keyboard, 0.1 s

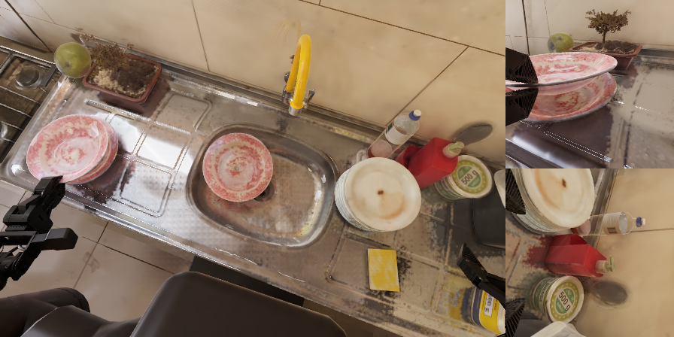R 504 625 41, -3 58 82, 100 -2 5, 95. L -531 721 200, -1 47 88, 1 88 -47, 5. Camera 822, 0 95 31, 100 0 0

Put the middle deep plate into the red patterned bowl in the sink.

L> f1 x5
